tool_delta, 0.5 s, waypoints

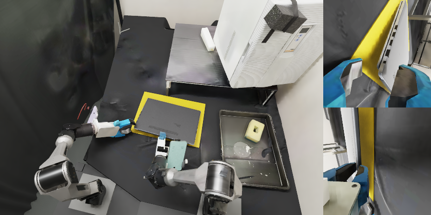R 8 912 394, 11 65 76, -11 76 -64, 10. L -150 918 446, 72 54 43, 41 -83 37, 50. Camera 969, 1 85 53, 100 -1 0

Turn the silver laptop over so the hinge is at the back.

R500500500500500500490 L499506499497499499499
